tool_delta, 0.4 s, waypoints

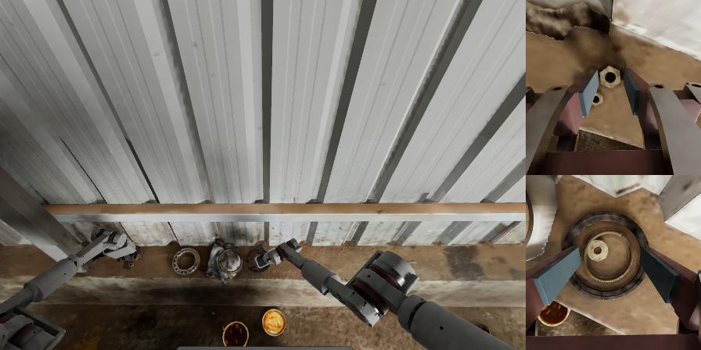R -21 1023 497, -17 90 41, 89 -4 45, 67. L -563 1020 507, -7 97 24, 93 -2 37, 31. Base. Camera 1037, -1 71 70, 100 1 0

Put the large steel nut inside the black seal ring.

R502500500500500500499 L500499500500500500489 B500500500
